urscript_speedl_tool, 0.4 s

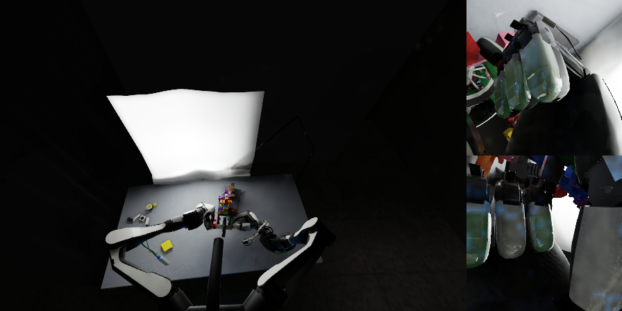R 19 1057 367, -89 -40 22, 0 -48 -88, 16, tips 44 91 63, 48 52 71, 19 76 -1, 32 72 -13, 47 73 -29. L -112 1072 356, 45 79 -41, 11 41 91, 18, tips 15 -93 65, 20 -51 71, 9 -76 -4, 27 -74 -14, 44 -77 -30. Camera 1200, 1 78 63, 100 -1 0

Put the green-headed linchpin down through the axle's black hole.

speedl(in_tool([0.024, 0.001, -0.007, 0.00, 0.00, 0.00]), a=5) # right
rq_move(255) # right
set_thumb([0.000, 0.000, 0.000]) # right
set_index([0.000, 0.000, 0.000]) # right
set_middle([0.000, 0.000, 0.000]) # right
set_ring([0.000, 0.000, 0.000]) # right
set_little([0.000, 0.000, 0.000]) # right
speedl(in_tool([0.000, 0.000, 0.000, 0.00, 0.00, 0.00]), a=5) # left
rq_move(255) # left
set_thumb([0.000, 0.000, 0.000]) # left
set_index([0.000, 0.000, 0.000]) # left
set_middle([0.000, 0.000, 0.000]) # left
set_ring([0.000, 0.000, 0.000]) # left
set_little([0.000, 0.000, 0.000]) # left
